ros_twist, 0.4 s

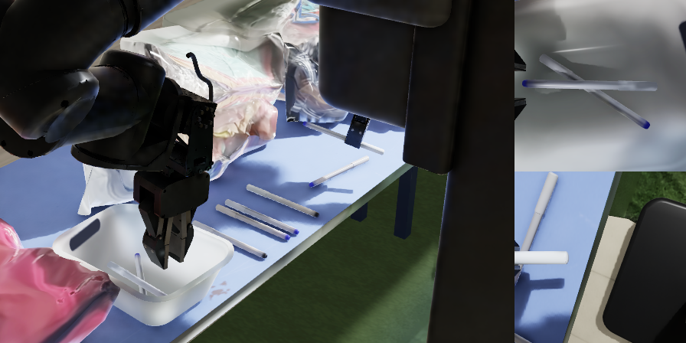R 133 -194 79, 14 30 -94, -37 90 23, 7. L 140 254 90, 4 11 -99, -13 -99 -11, 21. Camera -499 881 724, 53 -68 -50, -79 -62 0

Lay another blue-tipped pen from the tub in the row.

right_twist: {linear: {x: 0.001, y: -0.001, z: 0.001}, angular: {x: 0.00, y: 0.00, z: 0.00}}
right_gripper: {position: 0.000}
left_twist: {linear: {x: 0.000, y: 0.000, z: 0.000}, angular: {x: 0.00, y: 0.00, z: 0.00}}
left_gripper: {position: 0.022}
